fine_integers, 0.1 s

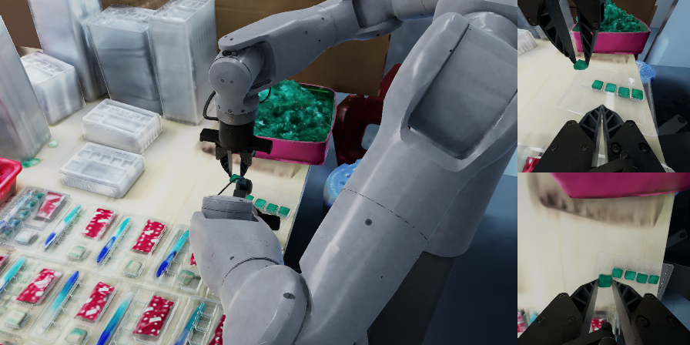R 384 -20 64, 0 0 -100, -97 -22 0, 18. L 326 37 20, 26 -72 -64, -94 -34 0, 0. Camera -28 677 759, 35 -68 -65, -88 -47 2
38442,-2012,6393,24558,-19590,29,1831,32615,3730,1986,20248,-14256,9491,0

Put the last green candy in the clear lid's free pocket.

38383,-1958,5701,24216,-20034,-4,1152,32618,3734,1986,20262,-14253,9515,13
